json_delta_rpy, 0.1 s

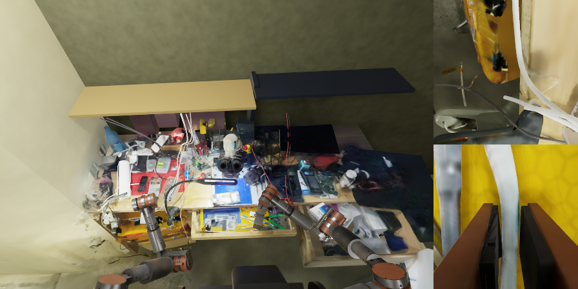R 430 -145 -43, 7 -2 -100, 93 -35 7, 9. L 463 447 55, 29 0 -96, 96 -2 29, 72. Camera -44 72 1226, 64 1 -77, -3 -100 -3

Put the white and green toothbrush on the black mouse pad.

{"right": {"position": {"x": -0.1, "y": -0.1, "z": 4.5}, "grip": 0.00}}
